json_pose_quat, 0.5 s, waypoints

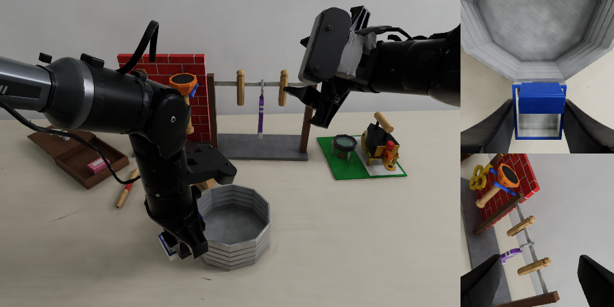R 460 -127 256, 78 54 -31, 55 -36 75, 70. L 291 62 68, 1 -1 -100, -85 -53 0, 42. Camera 5 -20 452, 78 1 -62, 0 -100 -2
{"right": {"position": [0.460, -0.127, 0.256], "rotation": [0.091, 0.588, 0.557, 0.579], "gripper": 0.070}, "left": {"position": [0.291, 0.062, 0.068], "rotation": [0.003, 0.875, -0.485, 0.006], "gripper": 0.042}}

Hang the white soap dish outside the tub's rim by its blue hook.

{"left": {"position": [0.291, 0.063, 0.055], "rotation": [0.003, 0.875, -0.483, 0.002], "gripper": 0.000}}
